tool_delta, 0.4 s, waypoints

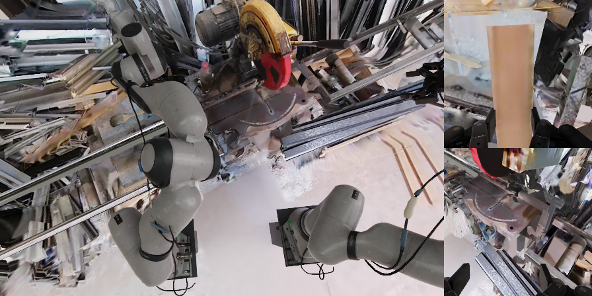R 622 809 473, -65 71 29, 41 0 91, 89. L -297 1017 595, -1 100 0, 75 1 66, 47. Camera 1195, -1 96 29, 100 1 0

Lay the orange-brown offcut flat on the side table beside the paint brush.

R500500500501500501501 L548495555500501532460
